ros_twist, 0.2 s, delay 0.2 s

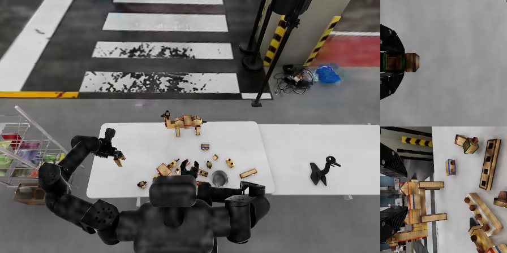R 389 -80 235, 86 -11 -50, 14 99 2, 47. L 476 400 188, 25 -6 -97, -19 -98 1, 31. Camera -94 -38 1429, 53 -4 -85, -4 -100 2

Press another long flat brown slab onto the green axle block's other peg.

right_twist: {linear: {x: 0.000, y: 0.000, z: 0.000}, angular: {x: 0.00, y: 0.00, z: 0.00}}
right_gripper: {position: 0.047}
left_twist: {linear: {x: 0.003, y: 0.075, z: -0.026}, angular: {x: -0.02, y: -0.01, z: -0.04}}
left_gripper: {position: 0.016}
